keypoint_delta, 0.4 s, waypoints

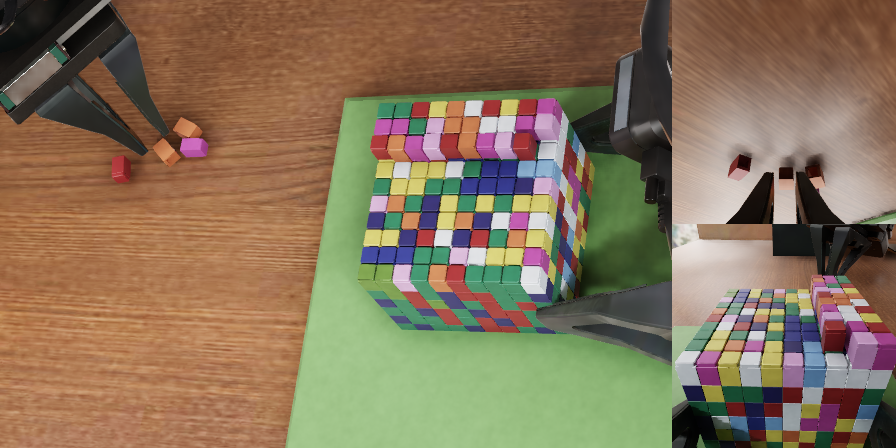R -151 670 336, -98 14 17, 17 0 99, 81. L -371 678 437, 18 95 -25, 81 0 58, 12. Camera 698, -33 83 44, 93 37 0

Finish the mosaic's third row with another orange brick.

R500500500501500504499500496 L500507500496500497504499502
